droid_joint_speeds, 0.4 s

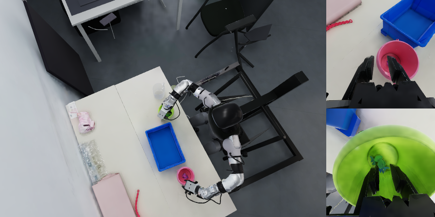R joints -59 -70 61 4 58 65 19, 248 -246 48, 7 7 -100, 61 -79 -2, 29. L joints -48 85 -65 20 -67 1 -41, 318 257 118, 53 -50 -68, -70 -71 -3, 29. Camera 412 123 1427, -11 -28 -95, -94 35 0

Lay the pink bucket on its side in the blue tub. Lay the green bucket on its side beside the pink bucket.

[-0.36, -0.43, -0.08, -0.39, 0.14, 0.35, 0.24, 0.64, 0.01, -0.03, -0.01, 0.04, -0.02, -0.04, -0.02, 0.63]
